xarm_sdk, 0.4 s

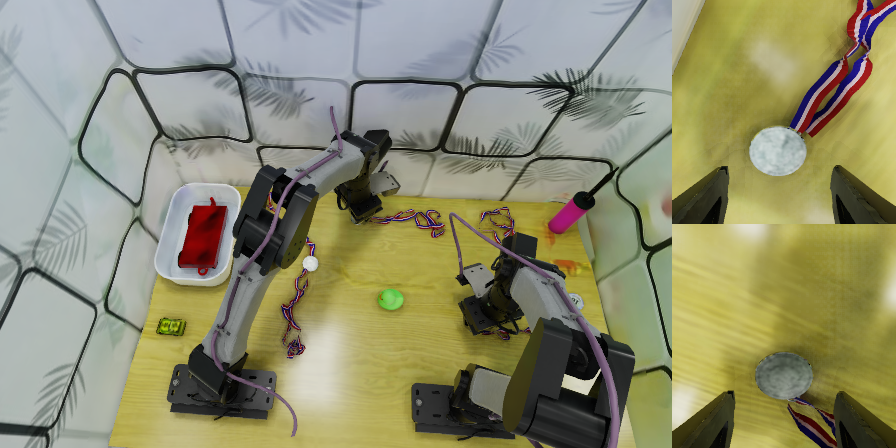R 170 -274 37, 0 0 -100, 39 -92 0, 51. L 411 -11 37, 6 -10 -99, -83 -57 1, 53. Camera -96 20 879, 49 2 -87, 7 -100 2
right.set_servo_cartesian([170.4, -274.2, 36.6, -179.9, -0.1, 22.8])
right.set_gripper_position(482)
left.set_servo_cartesian([411.4, -10.7, 36.9, 179.4, -6.7, -55.5])
left.set_gripper_position(500)

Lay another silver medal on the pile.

right.set_servo_cartesian([170.3, -274.2, 36.5, -179.9, -0.1, 22.8])
right.set_gripper_position(493)
left.set_servo_cartesian([411.8, -7.7, 15.5, 179.4, -6.7, -54.6])
left.set_gripper_position(511)
